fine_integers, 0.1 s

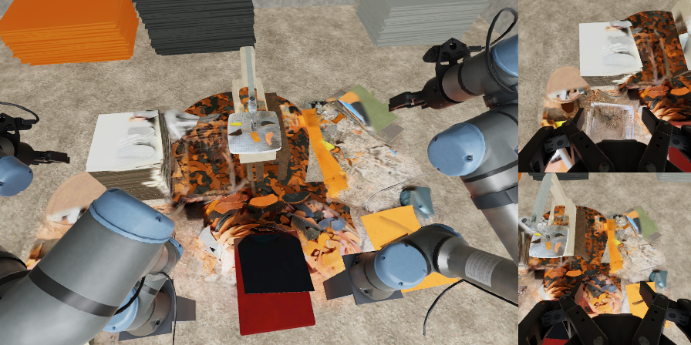R 375 -450 427, 50 -1 -87, -3 -100 0, 88. L 432 606 278, 43 0 -90, -6 -100 -2, 88. Camera -74 17 934, 50 -6 -86, -13 -99 0
37514,-44994,42654,30317,-398,8127,8760,43205,60629,27770,-30515,1014,-6970,8760

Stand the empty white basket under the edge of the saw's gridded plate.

37514,-44994,42654,30317,-398,8127,8760,42053,69952,16105,-30637,1474,-6505,8760
